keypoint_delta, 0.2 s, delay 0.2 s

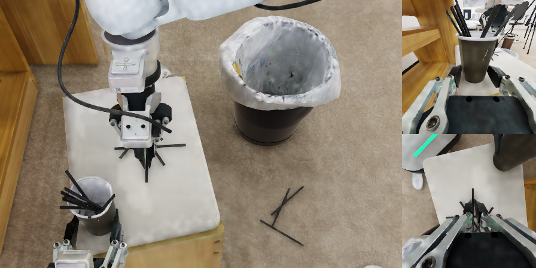R -87 699 365, 0 96 -29, -100 0 -2, 7. L -154 682 268, 0 23 97, 100 0 0, 56. Camera 1138, 0 86 52, 100 0 0

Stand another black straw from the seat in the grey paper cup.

R500497500494499498508499499 L500500500495500500505500500
